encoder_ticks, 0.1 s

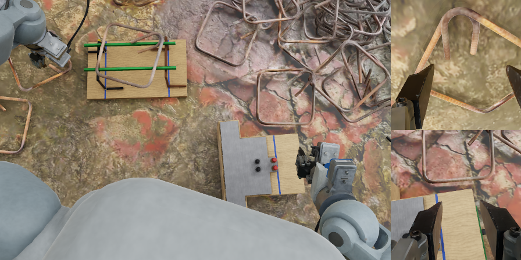R joints -67 14 -20 136 77 -16 45, 309 -209 266, 55 15 -82, 26 -96 0, 34. L joints 21 -20 48 -74 23 0 51, 376 569 120, 5 19 -98, -97 25 0, 63. Camera 108 20 1174, 18 6 -98, 31 -95 0
1290,2203,1825,3593,2920,1865,2557,34,2292,1819,2590,1209,2308,2044,2634,63

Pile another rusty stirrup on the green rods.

1290,2203,1825,3593,2920,1865,2557,35,2295,1819,2592,1210,2313,2046,2629,65
